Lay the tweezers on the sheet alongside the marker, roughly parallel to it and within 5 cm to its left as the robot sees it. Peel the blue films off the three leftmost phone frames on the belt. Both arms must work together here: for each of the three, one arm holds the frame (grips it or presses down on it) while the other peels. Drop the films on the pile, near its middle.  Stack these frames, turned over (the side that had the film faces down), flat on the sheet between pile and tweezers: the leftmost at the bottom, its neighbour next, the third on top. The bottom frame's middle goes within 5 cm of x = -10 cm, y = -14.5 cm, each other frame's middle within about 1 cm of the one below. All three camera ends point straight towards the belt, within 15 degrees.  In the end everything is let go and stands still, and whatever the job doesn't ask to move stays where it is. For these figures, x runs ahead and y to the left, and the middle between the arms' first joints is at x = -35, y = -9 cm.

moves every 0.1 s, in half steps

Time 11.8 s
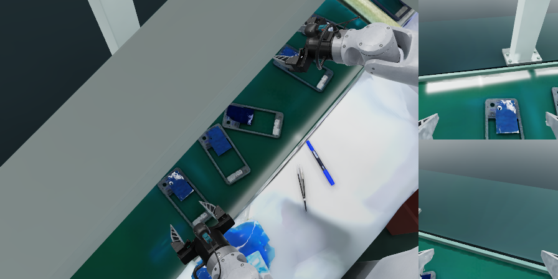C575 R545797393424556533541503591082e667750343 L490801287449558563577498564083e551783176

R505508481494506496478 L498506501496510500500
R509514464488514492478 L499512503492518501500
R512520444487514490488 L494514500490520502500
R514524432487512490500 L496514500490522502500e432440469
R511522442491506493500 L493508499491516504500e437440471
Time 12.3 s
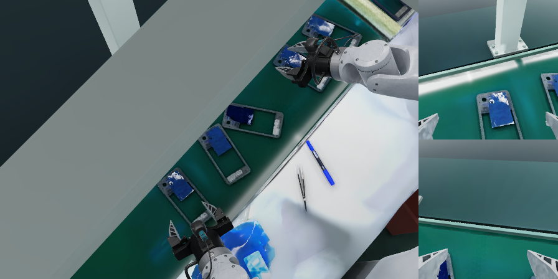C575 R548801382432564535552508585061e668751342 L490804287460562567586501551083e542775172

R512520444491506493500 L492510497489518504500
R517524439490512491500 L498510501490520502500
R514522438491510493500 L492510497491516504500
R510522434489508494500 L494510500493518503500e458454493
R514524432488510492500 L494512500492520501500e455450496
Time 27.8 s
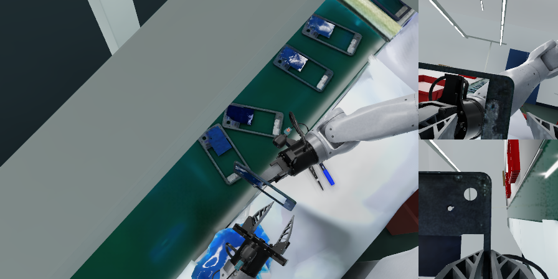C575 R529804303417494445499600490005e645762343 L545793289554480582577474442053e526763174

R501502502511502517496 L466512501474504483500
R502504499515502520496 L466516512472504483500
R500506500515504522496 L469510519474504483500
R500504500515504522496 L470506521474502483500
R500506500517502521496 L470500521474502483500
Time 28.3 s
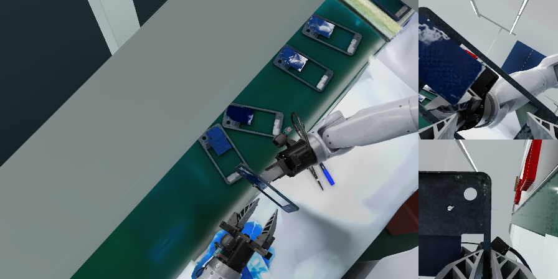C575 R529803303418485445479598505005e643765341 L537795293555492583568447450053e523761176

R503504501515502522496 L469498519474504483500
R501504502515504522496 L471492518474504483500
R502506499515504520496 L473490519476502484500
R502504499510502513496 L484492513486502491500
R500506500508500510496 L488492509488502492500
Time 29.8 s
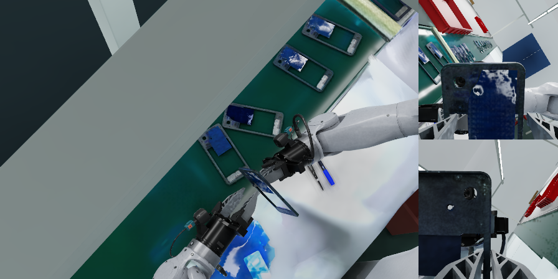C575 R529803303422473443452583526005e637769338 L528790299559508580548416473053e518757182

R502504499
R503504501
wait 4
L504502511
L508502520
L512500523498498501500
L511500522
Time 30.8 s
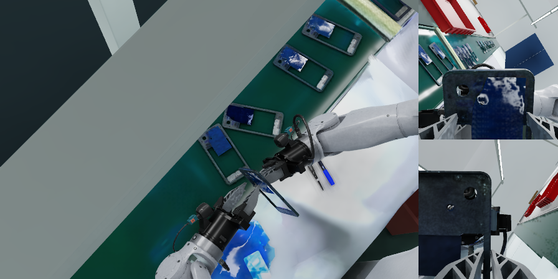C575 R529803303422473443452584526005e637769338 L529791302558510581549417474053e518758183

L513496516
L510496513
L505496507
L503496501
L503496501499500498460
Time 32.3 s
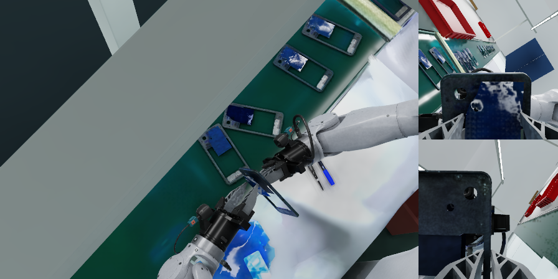C575 R529803303422473443452584526005e637770338 L528790302556507583549416475043e518758182

L492500486505494496490
L492500486503494497490
L494500491
L498502494
hold
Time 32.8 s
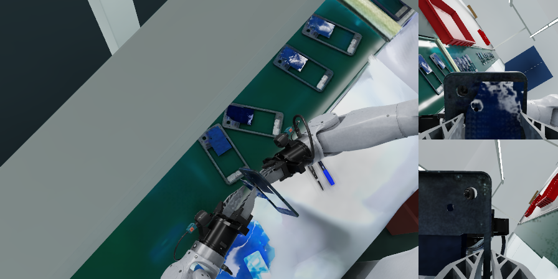C575 R529803303422473443452584526005e638769338 L527790300553505584548416475043e519757179

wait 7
R511504500505502491496 L496506484496502510490
R522510502511506485496 L491512471491504521490
R536510505517508478496 L483518457486508529490
R541512505519508473496 L479522448481510533490
R543510506519510473496 L480528444481510533490
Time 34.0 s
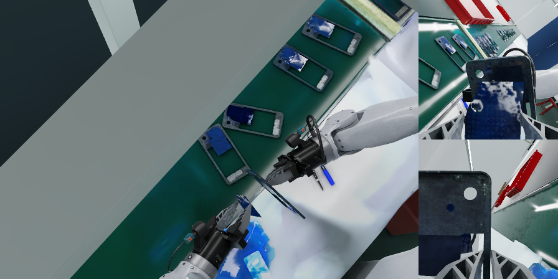C575 R535807304417493445468587538005e648762343 L524795291555524580562425480043e518751174

R543510506521510472496 L482532445481510533490
R545510504520510470496 L487538447480510532490
R543510506520510470496 L488540449481508533490
R545512504521510472496 L491544452481510533490
R543512504523510471496 L495546455481510533490
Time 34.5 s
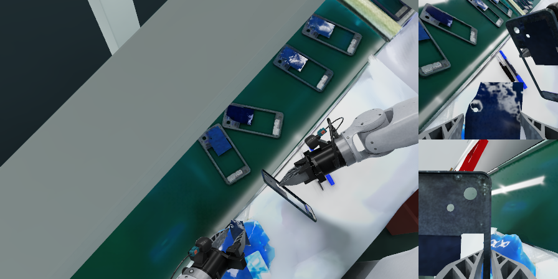C575 R545812305414527456496582557005e663749346 L520805277549554569582444485043e519742168

R541512501520510470496 L499552460483510533490
R539510501520510470496 L504554462482510531490
R539514500520510470496 L508558467480510532490
R536512498521510472496 L511560468480510532490
R537516496521510472496 L517560472482510531490
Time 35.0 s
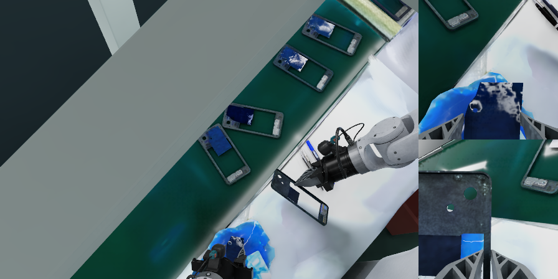C575 R556818307423558474526566571005e670741345 L519820268533577554594470485043e520739166

R535516495521510472496 L517562474480512532490
R532520494519510471496 L519560477480512530490
R528522489519508471496 L521554483481510529490
R522526485519508471496 L520538490484510526490
R516528481517508474496 L519524494487510520490
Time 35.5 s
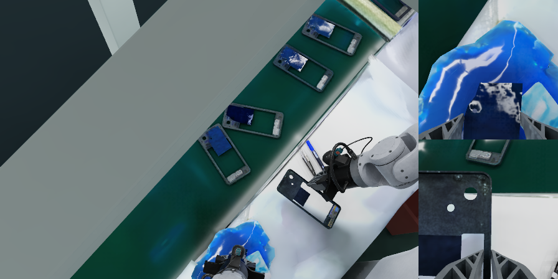C575 R566826309444583498551536578005e665745346 L520835262510593536598497480043e520744168

R511532478519508473496 L511510500494506511518
R511534478519508471496 L510502504501504502518
R504536479515506473496e429564490 L495498515500508500515
R501540482516506474496e429562483 L489498526500514500500
R500538483513506480496 L473492550501514502500
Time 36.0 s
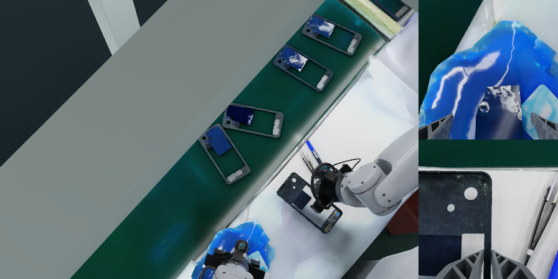C575 R570836308468593519564506577005e649757345 L520835265510594533596500472060e518746172

R497534482510504483496 L467490563500514500500
R499524487504504490496 L474490549503510501500
R497518486 L474492547503508501500
R501522493 L472494554500512500500
R500520496e488498503 L472490559501510502500
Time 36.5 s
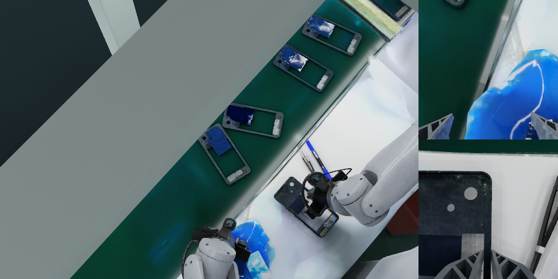C575 R569842306474594522566500575005e642762343 L512833278514594532593499463060e513750184

R502518495e486496503 L474490560501510502480
R497514499 L474492564500512500480
R497510499 L476490559501510502490
R497508499 L481492561501510502500
R499508496 L488494567500512500500
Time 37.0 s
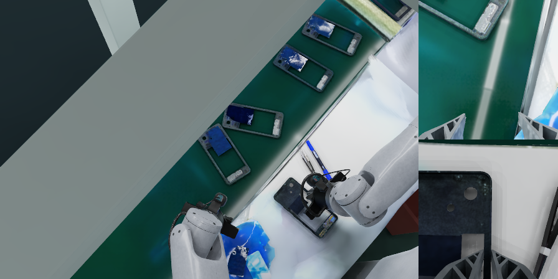C575 R569845307474594523566500575005e641762343 L507832292517594531589499454041e510751199

R500508496 L490494562501510502500
R502506495500498500516 L504498563501512502500
R500502496500498500516e489494504 L514502568500516500500
R500502496497500499512e489492504 L512500547500510500500
R495498498 L519502536501510502500
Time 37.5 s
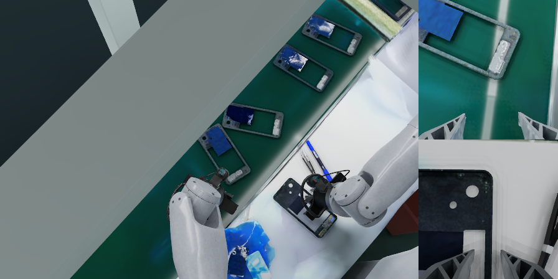C575 R570846306475594522565500576020e640761344 L508831305519594530584499446041e509752213

L529506536501514502500
R501484497 L536508542500518500500
R502468499 L529508536500516500500
R498444501492500507500 L522510528499516503500
R500430504482500514500 L520512522499516503500
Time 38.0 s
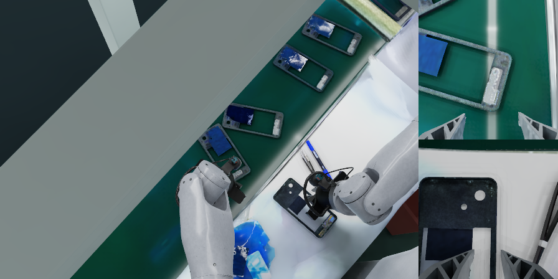C575 R570840305473594519565503576020e641759345 L515834313523594527576500435041e511753223

R502450510487502512500 L513506516500510500500
R506452521489502511500 L511506511500510500500
R511440517482500514500e568436514 L509510512501512502500
R510448526488504509500 L511508511501510502500
R518452534488504509500 L508508510498510501500
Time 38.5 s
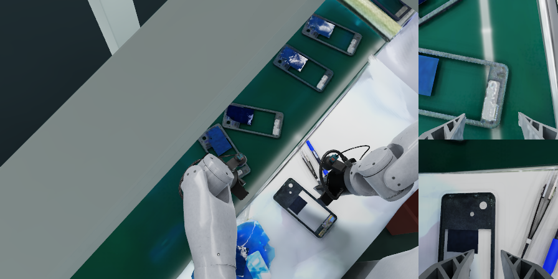C575 R571826308463593505563522574020e658745348 L518836316526594524569500428041e513753228

R519446531482500514500 L508510510498512501500
R522456539489504511500 L506510509501510502500
R519466537490506508500 L504508505501510502500
R517468526488502509500 L503510503500508500500
R514470529492504507500 L504508505498508501500
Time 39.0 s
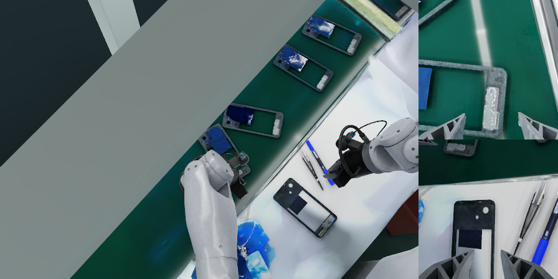C575 R576816314454589494561536571020e675733344 L519839318528593522563500422041e514754231

R513476523491504506500 L503506503499506503500
R509480516493502505500 L504504505501506502500
R506484515493502505500 L503504503501506502500
R503486512492502507500 L503506503500506500500
R504488516492502507500 L503506503500508500500
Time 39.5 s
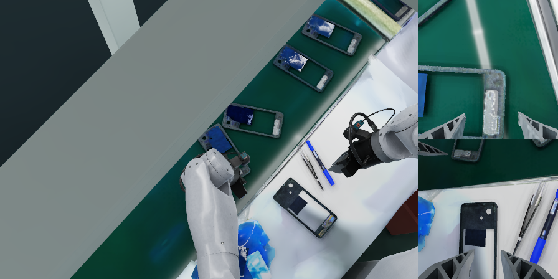C575 R578812317450586488559544568020e682728340 L520840318529593521559500419041e515754233

R506488515491502506500 L503508501498506501500
R506488515491504506500 L503506501499506503500
R502490510493502505500 L501504504
R500494506
R497496503
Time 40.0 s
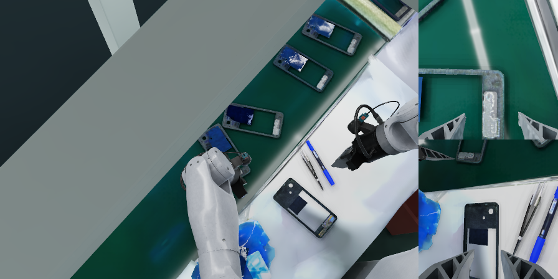C575 R579811319447584484557549566020e685725338 L520842318529594520557500418041e515754235

R496496501
R496496501
R496496501
hold
hold
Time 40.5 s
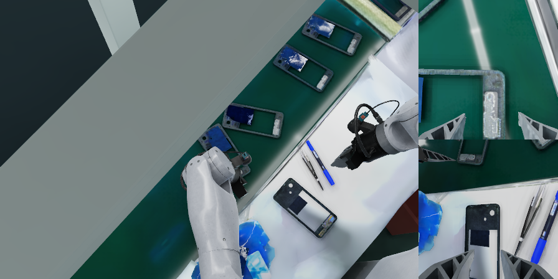C575 R579810319447583484557549565020e685725338 L520842318528594520556500417041e516754235

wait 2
L503512501499502498500
L507522501
L511530500
L510530498500502500500
L508520499
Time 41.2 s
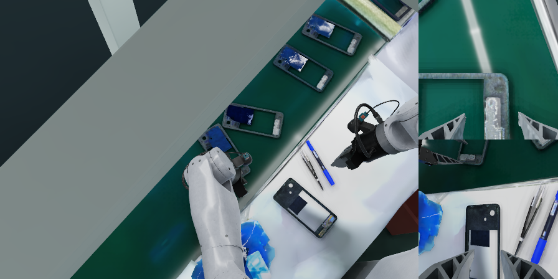C575 R579810319447583484558550565020e685725338 L521846319529594520555501416041e518756237

L507516497
L508516499
L507518497
L506516500499502498500
L506516500
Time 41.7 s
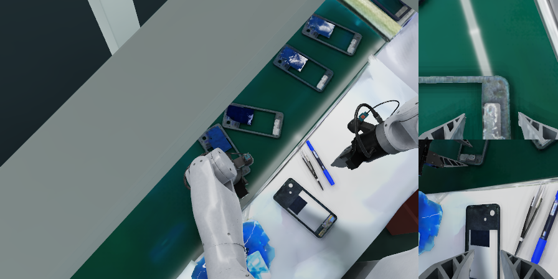C575 R579810319447583484558550565020e685725338 L522849320529594520554501416041e519757238

L507516497
L507512495
L503506497497500499460
L502504499497500499460
L502502499500500500475
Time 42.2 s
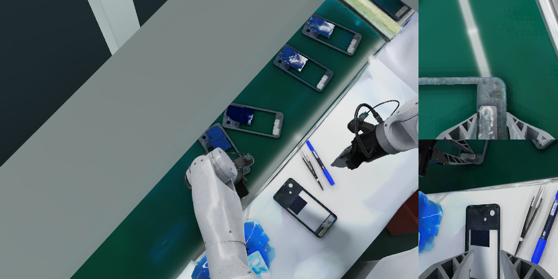C575 R579810319447583484558550565020e685725338 L523851320529594519554500416022e520758240

L501502497500500500479
L500502496500500500479
L501502497500500500479
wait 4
R488502498492500507500 L502488499
R477504496484500513500 L500474500
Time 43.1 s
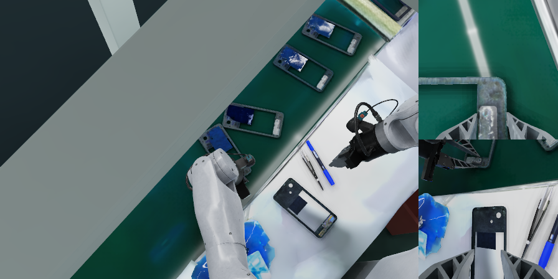C575 R577810319443580480555555563020e684726338 L523850319529594518554500416022e519758237

R471510497479502513500 L498450501507496491490
R465510493479500513500 L500434504517492483490
R465512493480500515500 L499434496523490476490
R464512491480500515500 L507436491526490472490
R464512491479498513500 L511442480525490471490
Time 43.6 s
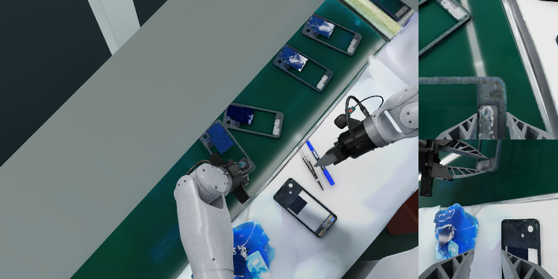C575 R568811318434568469548571552020e680730341 L525837318543584533559502419022e514756226

R464510491479498513500 L517444478525490471490
R464512491479500513500 L519450473526490472490
R463512489477500513500 L522452470527490472490
R463512489480498515500 L524456464525488471490
R463512489480498515500 L526460462525488471490
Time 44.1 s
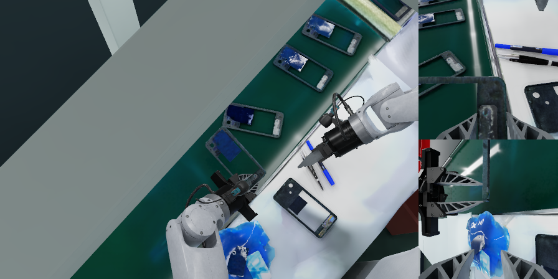C575 R557812317425549456535587535020e671737345 L532823311560556557567503426022e513760204

R462510487479498513500 L526460462525490471490
R462508487479498513500 L526460462523490471490
R464506484480498515500 L525458466523490471490
R464504484477500513500 L527458465525490471490
R463500483477500513500 L526456468526490472490
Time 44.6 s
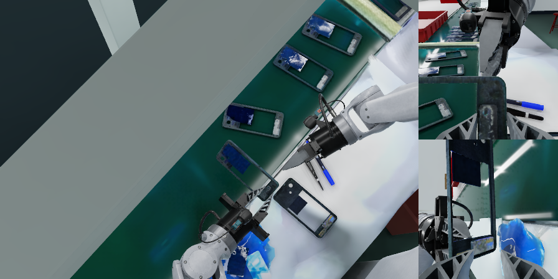C575 R547812314419529449522596518020e662746347 L540811302565524572574501433022e518762189

R463498483480498515500 L524456469523490471490
R465492482480498515500 L523452471525490471490
R468488480479500513500 L522456474522490474490
R481492484486500508500 L515472483513494484490
R486494486490498506500 L511474489512496487490
